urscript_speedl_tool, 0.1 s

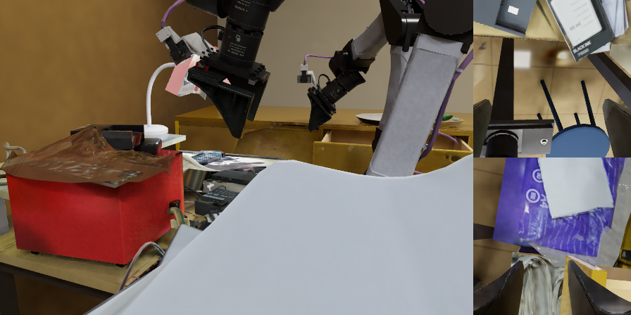R 229 195 1206, -72 66 23, 20 -12 97, 33. L 7 97 646, -27 93 24, 27 -17 95, 86. Camera 321, 0 24 97, 100 0 0

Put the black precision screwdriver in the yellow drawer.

speedl(in_tool([0.133, -0.203, 0.132, 0.31, 0.21, -0.32]), a=5) # right
rq_move(159) # right
speedl(in_tool([0.000, 0.000, 0.000, 0.00, 0.00, 0.00]), a=5) # left
rq_move(0) # left
